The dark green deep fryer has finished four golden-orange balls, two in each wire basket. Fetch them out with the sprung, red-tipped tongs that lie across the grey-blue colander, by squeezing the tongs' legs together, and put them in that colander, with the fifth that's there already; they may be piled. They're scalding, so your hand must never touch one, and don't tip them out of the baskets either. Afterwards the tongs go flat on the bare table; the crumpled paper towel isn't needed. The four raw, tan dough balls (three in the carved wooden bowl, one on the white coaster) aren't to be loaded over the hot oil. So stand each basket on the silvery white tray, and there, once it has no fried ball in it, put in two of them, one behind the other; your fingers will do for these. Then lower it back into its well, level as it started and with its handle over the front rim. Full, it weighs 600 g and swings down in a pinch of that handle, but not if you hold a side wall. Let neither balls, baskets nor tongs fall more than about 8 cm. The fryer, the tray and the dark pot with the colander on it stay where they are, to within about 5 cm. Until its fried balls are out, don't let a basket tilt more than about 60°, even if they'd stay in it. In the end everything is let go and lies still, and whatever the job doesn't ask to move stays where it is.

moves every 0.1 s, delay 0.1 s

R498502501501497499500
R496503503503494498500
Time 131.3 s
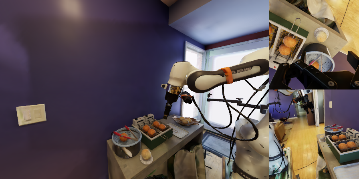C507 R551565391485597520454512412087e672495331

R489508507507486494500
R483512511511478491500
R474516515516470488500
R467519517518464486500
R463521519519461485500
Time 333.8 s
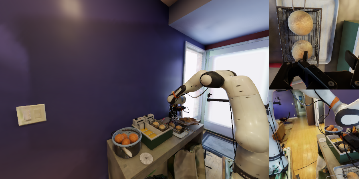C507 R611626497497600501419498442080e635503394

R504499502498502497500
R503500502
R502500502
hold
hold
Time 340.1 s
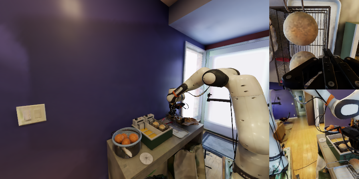C507 R610614496507600506419510441003e634500388

R470451486501503496496
R451469478502503495496
R438480473502502495496
R428486468502502495496
R425487465502502496496
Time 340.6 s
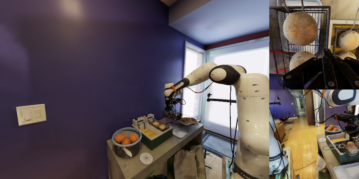C507 R593603487507600506420509441003e635496380

R426486465502502496496
R427486467502503496496
R428485470503503495496
R426485473503503495496
R424487476503503495496
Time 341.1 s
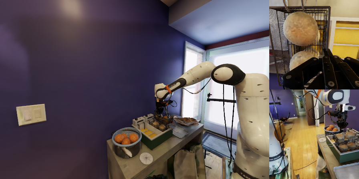C507 R562602468506600505421508440003e629496377

R423489477503503495496
R428493481503503495496
R433496485504503495496
R447508493504503495496
R458518499504504495496
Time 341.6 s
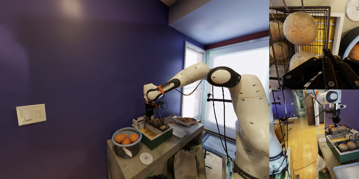C507 R534602452507600505421508439003e619500378

R474526507503504495496
R485529512504504496496
R491522517504503497496
R493513518505503498496
R494502517505503498496
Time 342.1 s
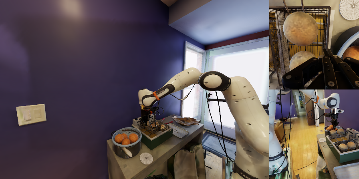C507 R526615449509599503421510439003e611505381

R495494517505503499496
R496490516505503499496
R496489516505503499496
R496490516505503499496
R497490515505503499496
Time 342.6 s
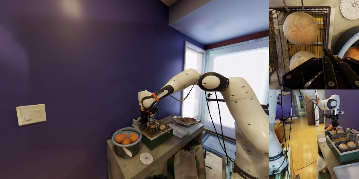C507 R525616449509599504421510440003e610506381

R497492513504502499496
R499496509502502498496
R500499505
R501502501
R502502499
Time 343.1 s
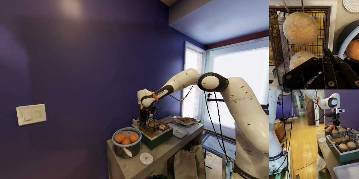C507 R524614453510599508419513442003e610507382

R502501498
R501499498
R501498498
R500498499
hold
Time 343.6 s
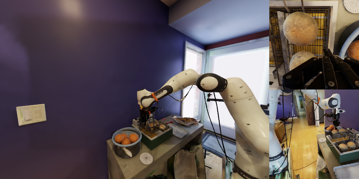C507 R524614453511599507419513442003e609508382

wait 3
R501505498
R501510498501500500496
R501523498
R501535498
R500542498
R498544499
R498537500
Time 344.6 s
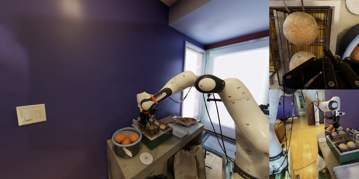C507 R525622453513599507420515442003e607510384

R498530500
R498521500
R499515500
R499510500
R500506500
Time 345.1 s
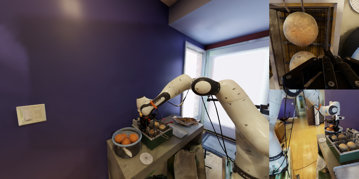C507 R525631453513599507420515442003e604513386

R500504500
R500504500
R500504500
R500504500
R501503499
R502502499
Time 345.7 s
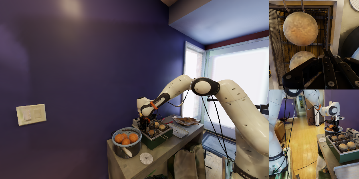C507 R524633453512599508420514442003e604513386

R502500499
R502500499
R502501499
R502501499
R502501499
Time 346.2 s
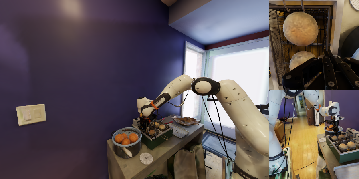C507 R524632453511599508419514442003e604513386

R502501499
R502501499
R502501499
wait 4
R500500499500500499516
R500500499500500499516
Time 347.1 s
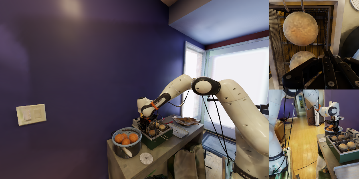C507 R525633453511599509419514442004e604513385

R500500499500500499515
R500500499500500499505
hold
hold
hold
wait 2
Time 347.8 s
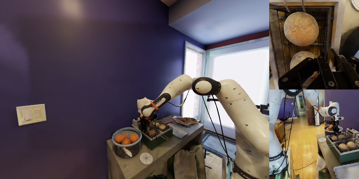C507 R525633453512599509420515442020e604512385

hold
hold
R498494500
R498488500
R498476501
R498466502
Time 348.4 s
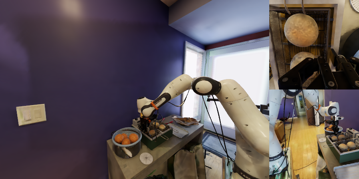C507 R525631452513599509420515442020e605512384

R499467503
R499472503
R499483502
R499493502
R498498502
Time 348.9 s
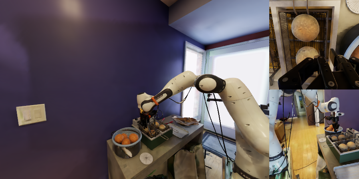C507 R525621452513599509419516443020e607509383

R498500503
R498500503
R498500503
R498500503
R498500503
R498500503
R499501502
R499502502
R500502501
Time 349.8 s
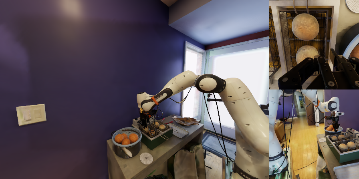C507 R525621452512599509419515443020e607509383

R499502501
R499502500
R499501499
R499501499
hold
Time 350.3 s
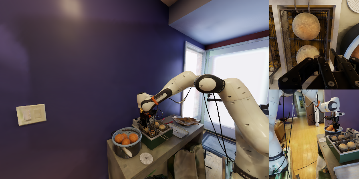C507 R525621453512599509420515442020e607509383

hold
hold
hold
hold
R500493500500500500540
R501487500500500500540
